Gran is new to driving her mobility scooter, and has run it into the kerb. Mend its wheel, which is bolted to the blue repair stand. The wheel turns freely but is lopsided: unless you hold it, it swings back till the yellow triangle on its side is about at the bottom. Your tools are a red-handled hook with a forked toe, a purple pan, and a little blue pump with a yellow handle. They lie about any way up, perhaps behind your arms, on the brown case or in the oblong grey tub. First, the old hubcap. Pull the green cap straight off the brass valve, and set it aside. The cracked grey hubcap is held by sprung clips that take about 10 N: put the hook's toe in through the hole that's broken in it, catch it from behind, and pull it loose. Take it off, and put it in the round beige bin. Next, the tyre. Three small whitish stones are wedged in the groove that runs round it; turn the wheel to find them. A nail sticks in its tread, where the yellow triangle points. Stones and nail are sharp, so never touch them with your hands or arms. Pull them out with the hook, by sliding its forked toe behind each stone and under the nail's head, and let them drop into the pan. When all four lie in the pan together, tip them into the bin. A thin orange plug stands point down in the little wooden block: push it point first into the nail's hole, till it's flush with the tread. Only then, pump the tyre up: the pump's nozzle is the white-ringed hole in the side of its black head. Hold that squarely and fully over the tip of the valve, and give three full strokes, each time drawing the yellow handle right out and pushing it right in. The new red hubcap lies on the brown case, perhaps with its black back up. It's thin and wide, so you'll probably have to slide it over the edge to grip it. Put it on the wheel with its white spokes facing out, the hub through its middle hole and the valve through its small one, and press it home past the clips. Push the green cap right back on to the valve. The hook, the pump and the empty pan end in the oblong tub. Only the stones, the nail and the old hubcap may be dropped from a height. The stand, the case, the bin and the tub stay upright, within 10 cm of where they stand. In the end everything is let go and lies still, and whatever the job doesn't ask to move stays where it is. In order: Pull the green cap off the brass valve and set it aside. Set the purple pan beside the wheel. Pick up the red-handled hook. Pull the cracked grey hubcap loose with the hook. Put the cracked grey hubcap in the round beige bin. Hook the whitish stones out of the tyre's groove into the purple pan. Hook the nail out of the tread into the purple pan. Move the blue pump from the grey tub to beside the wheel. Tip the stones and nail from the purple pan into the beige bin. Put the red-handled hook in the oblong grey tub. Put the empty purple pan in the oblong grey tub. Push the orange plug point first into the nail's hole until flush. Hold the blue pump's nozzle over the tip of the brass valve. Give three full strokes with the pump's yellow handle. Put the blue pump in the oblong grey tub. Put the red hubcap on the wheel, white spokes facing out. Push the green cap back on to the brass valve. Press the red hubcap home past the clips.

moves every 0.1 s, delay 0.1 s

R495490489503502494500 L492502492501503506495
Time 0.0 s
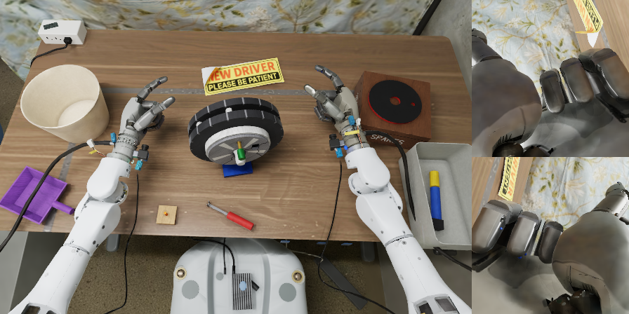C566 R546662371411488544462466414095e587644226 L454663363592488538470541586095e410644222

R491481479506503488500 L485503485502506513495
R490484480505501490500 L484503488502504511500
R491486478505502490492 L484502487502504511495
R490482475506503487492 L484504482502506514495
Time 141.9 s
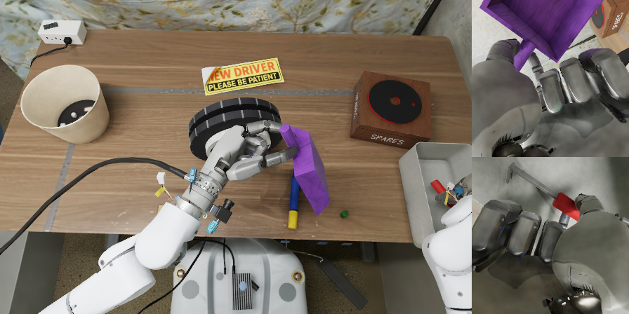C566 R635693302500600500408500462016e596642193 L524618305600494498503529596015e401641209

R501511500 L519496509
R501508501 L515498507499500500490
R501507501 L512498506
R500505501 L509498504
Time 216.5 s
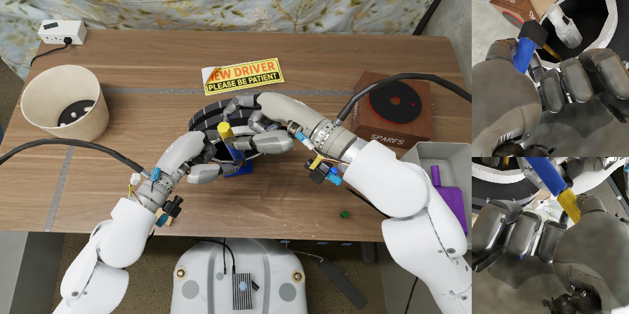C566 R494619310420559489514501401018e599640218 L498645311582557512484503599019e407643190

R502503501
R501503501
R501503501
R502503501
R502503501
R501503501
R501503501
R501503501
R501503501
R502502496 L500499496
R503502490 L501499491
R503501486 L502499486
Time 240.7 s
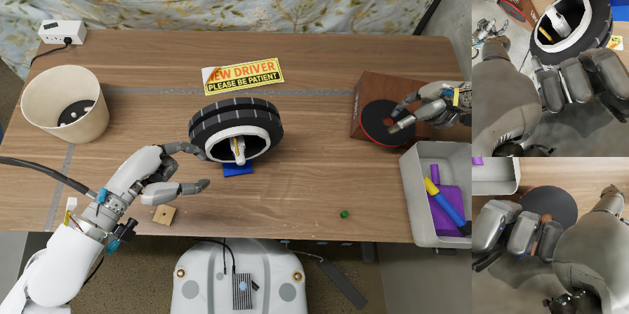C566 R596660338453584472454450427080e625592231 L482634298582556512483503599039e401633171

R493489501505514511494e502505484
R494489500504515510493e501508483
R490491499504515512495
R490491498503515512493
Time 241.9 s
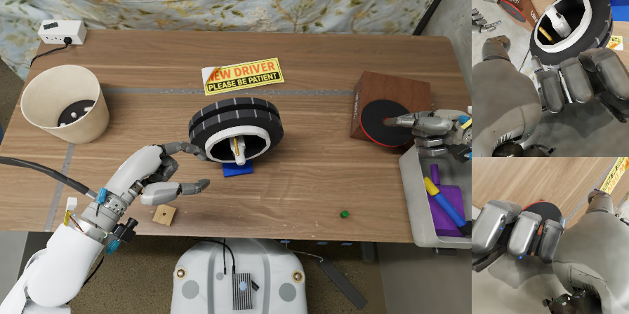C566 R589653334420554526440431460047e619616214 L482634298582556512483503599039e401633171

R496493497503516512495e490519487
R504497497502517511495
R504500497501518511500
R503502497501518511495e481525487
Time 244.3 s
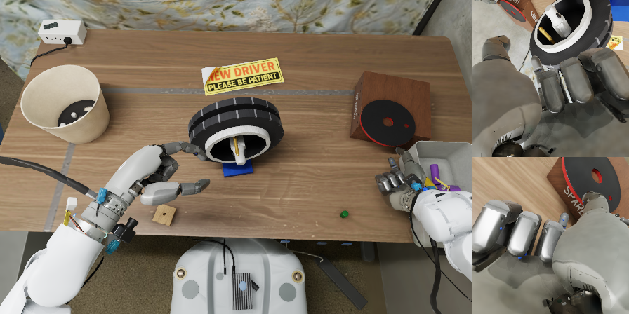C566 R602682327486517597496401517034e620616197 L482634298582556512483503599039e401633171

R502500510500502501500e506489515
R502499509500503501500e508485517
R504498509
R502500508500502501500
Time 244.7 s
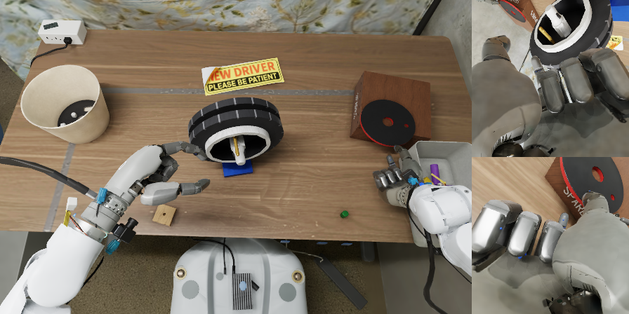C566 R602683330488518598497402517034e622613201 L482634298582556512483503599039e401633171

R502499506
R501497504e503493506
R501497502e504492504
R501496502
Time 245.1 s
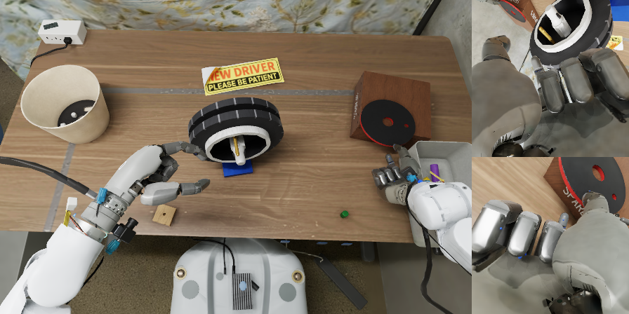C566 R602684331489518598498402518034e622613203 L482634298582556512483503599039e401633171

R501496502
R501496503
R500497502
hold
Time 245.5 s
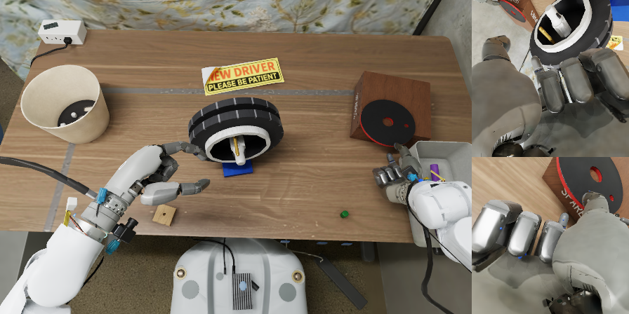C566 R602683331489517598498402517034e622612204 L482634298582556512483503599039e401633171

hold
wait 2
R498501506501500500495
R496503511501500500495
R497503513
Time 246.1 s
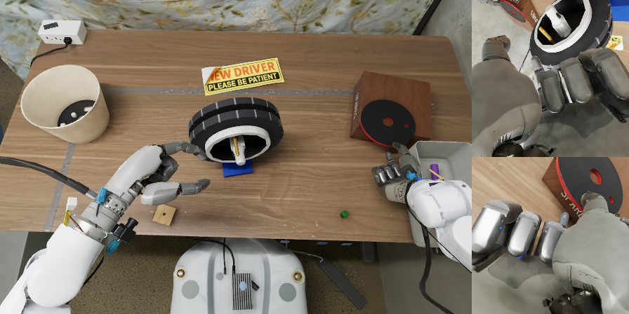C566 R601683333489517598499401517029e622612205 L482634298582556512483503599039e401633171

R498501510e502495512
R499500508e503492511
R501500508
R500501508
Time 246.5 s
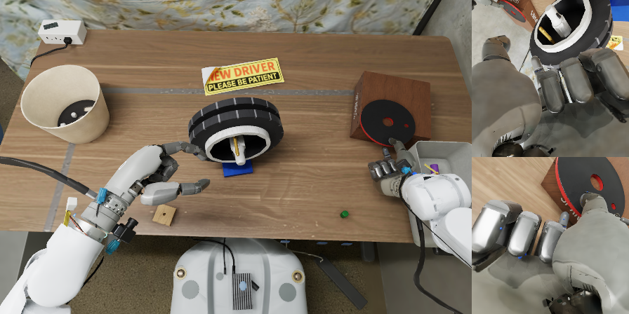C566 R601684337489516598499401516029e622613209 L482634298582556512483503599039e401633171

R500501508
R499501508e501497509
R500501506e502494508
R502499503
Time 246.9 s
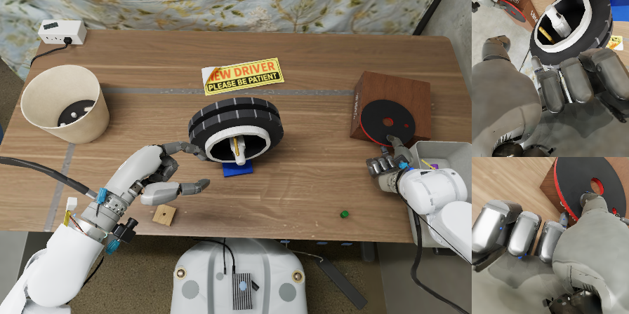C566 R600684339489516598499401516029e621613212 L482634298582556512483503599039e401633171

R502500501
R501500500501500500472
R501500500501500500472
hold
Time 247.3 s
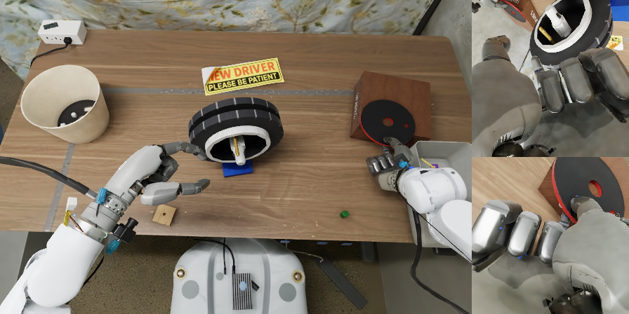C566 R600684340489515598499401515005e622612212 L482634298582556512483503599039e401633171

hold
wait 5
R498487493
R496474487500499499498
R496474491
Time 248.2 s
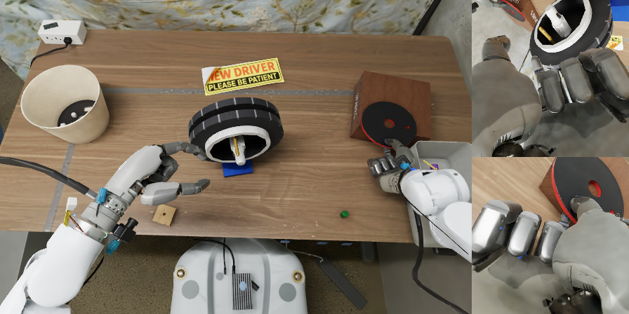C566 R600682337489517598499401517005e623610211 L482634298582556512483503599039e401633171

R490474494507496495498
R483473492512493492498
R477478491513490491498
R477484491513490490498e499506482
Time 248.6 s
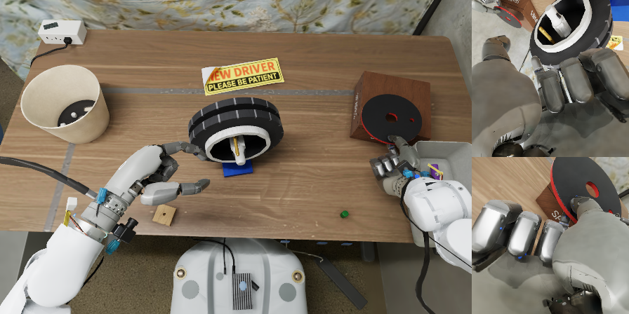C566 R595670334481504598488401501004e625603207 L482634298582556512483503599039e401633171

R478487492513490490498e496515479
R478489491513490492498
R480488492513490492498
R481488493513490491498e495513481
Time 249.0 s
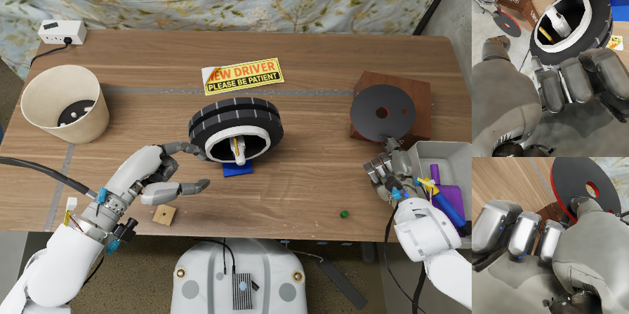C566 R587663332467488593475406479004e624606201 L482634298582556512483503599039e401633171

R482488493513490491498e493517479
R487489493513491492498
R488487494514490491498
R488487494513490491498
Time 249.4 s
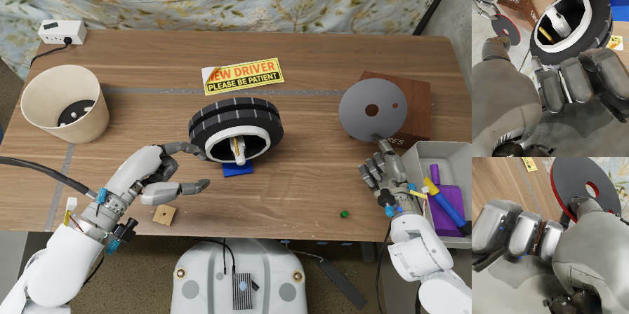C566 R580658330452477585468415459004e623609195 L482634298582556512483503599039e401633171

R488488494513490491498e495510487
R488486495513489491498e494511487
R492487496512490491498
R492485497513489491498
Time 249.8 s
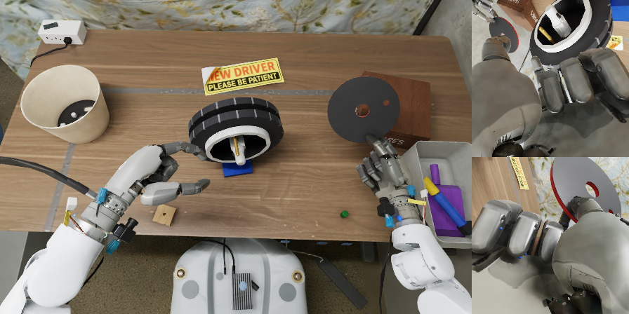C566 R574652327434469568466431436004e622611192 L482634298582556512483503599039e401633171

R492484496513489491498
R493484496513489490498
R492484497513488490498e497507500
R492484498513488490498e496508501
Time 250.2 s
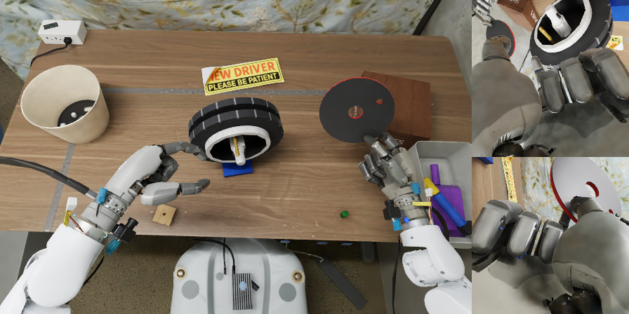C566 R569646324419469549471449419004e621612193 L482634298582556512483503599039e401633171

R495483499513489490498
R495481499513488490498
R495482499512488489498 L504498499507505503500
R495483499512488489498 L508496498513509506500
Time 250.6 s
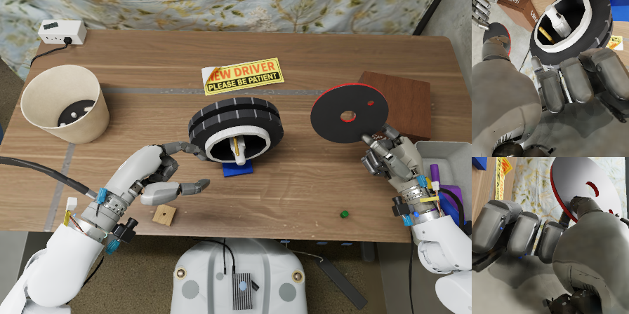C566 R566641322408475529480467408004e621614195 L482634297581557512486499599039e400633172

R494483498512487489498e498505511 L508497498515510508500
R494483499511487489498e498506511 L508496498515510508500
R497482501511488489498 L509495498515510507500
R497481501512488489498 L509495499515510507500
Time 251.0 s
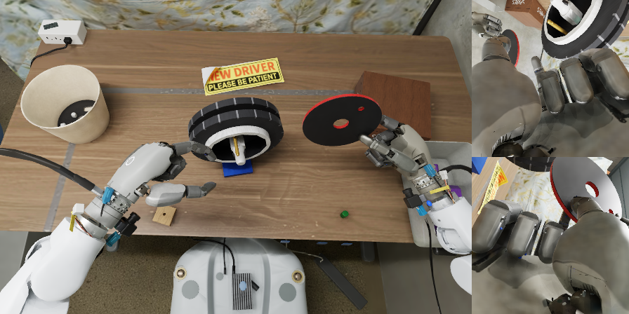C566 R563636320401488507496483402004e621615200 L486632296577563514501477597039e396631176

R496482500512488489498 L509496499515510508500
R494483500511488489498 L509495499515510508500
R494483500510487488498 L509494498515510507500
R495483500511487488498 L509494499515510507500
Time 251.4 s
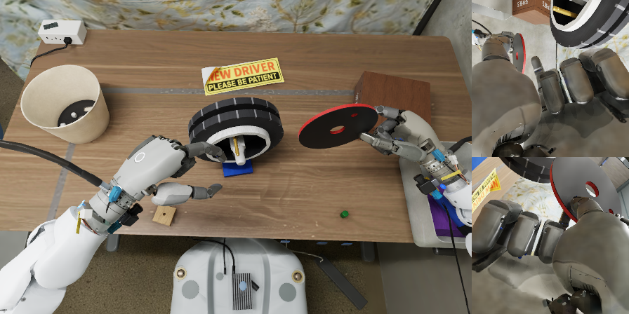C566 R560631318401504487513496401004e621615208 L490630295572568517518458589039e392630184

R495483501511488488498 L509495499515510508496
R494483501511488488498 L509494499515510508500
R494484500510487488498 L510493499515511507500
R494484501510487488498 L510493499516511507500
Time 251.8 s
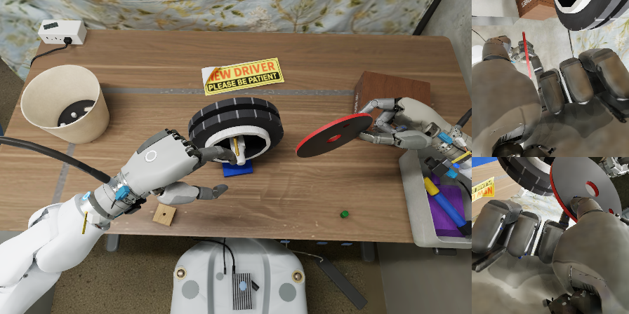C566 R557628317408524471531504405004e620614217 L494628293567571522536444574037e389630193

R493484501510487488498 L509493499516510508500
R492483501511488488498 L509492499515510507500
R491484502511488488498 L510492499516510507500
R491485501511488488498 L509493499516510508500
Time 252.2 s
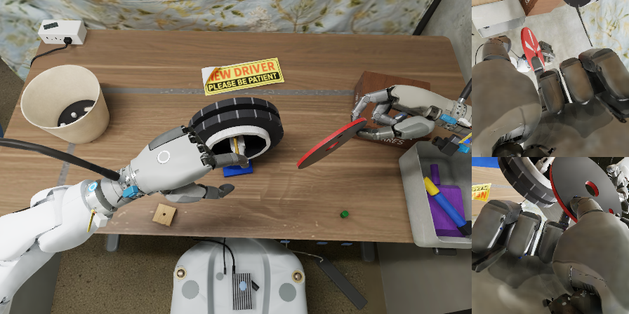C566 R555625316419542460547508412004e619613226 L497626292563572527550435557037e387629202

R490486501511488488498 L510492498515511507500
R490486501510488488498 L510492499516511507500
R489487501510488488498 L510492500516510508495
R488488501511488488498 L509491499516510507495
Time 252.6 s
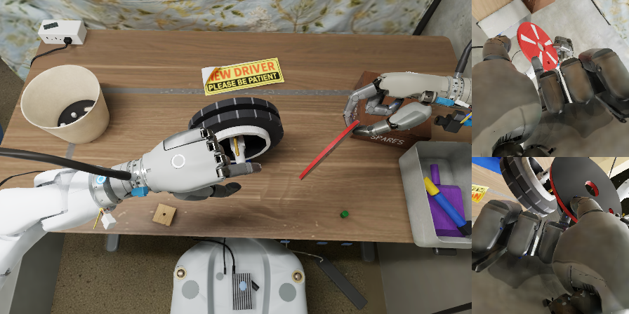C566 R551622314436561454563508423004e617610235 L501624291560573534564431534036e387627213

R487489501512488487498e499478524 L509490499516511507500
R487489500512488487498e501474522 L510491499515511507500
R488492499512489486498 L511490499516510507500
R486493499512489487498 L511490498516510507500
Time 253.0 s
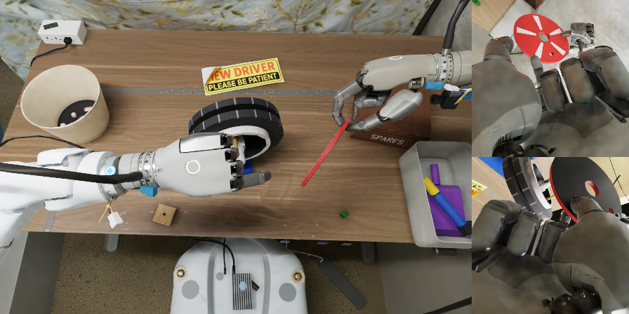C566 R546621314459580456577505437004e616603245 L505622290557571542576435506032e388625226

R483493499513489488498 L511489497516511507500
R482494500514489488498e499479514 L511489497516511507500
R482495499515490488498e502475511 L511490498516511507500
R484497499515491487498 L511490498516511507500
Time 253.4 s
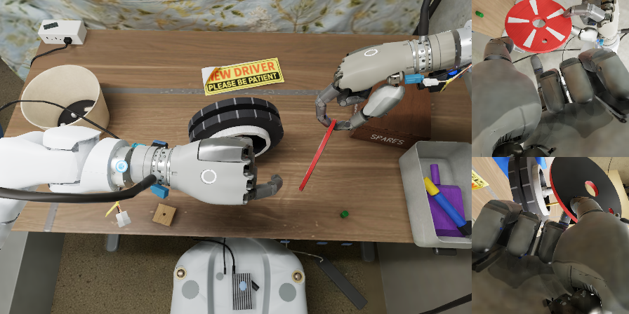C566 R541620314477591466585502448004e614599250 L509620289556567548581444484032e390622236

R482498499515492488498 L511489497516511507500
R478498499516492489498 L511489497516510507500e502477528
R478497499516492489498e501483506 L514494500515510506500e502476528
R479497499515493490498e502481505 L515500503513509507500
